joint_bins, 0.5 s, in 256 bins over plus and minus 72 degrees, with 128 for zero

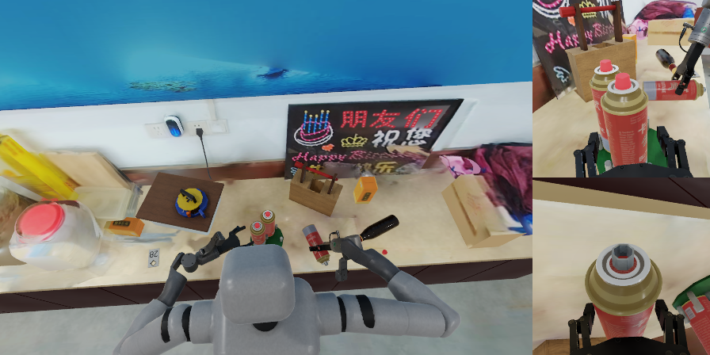R joints -17 70 -11 -119 -93 -45 14, 323 -248 41, 33 35 -88, -30 92 25, 72. L joints 14 46 18 -109 -33 -7 -37, 354 67 140, 44 -89 -10, -90 -44 -1, 71. Camera -85 -13 1249, 55 -1 -83, -5 -100 -2

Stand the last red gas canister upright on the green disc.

128 128 128 128 128 128 128 109 128 128 128 128 128 128 128 255
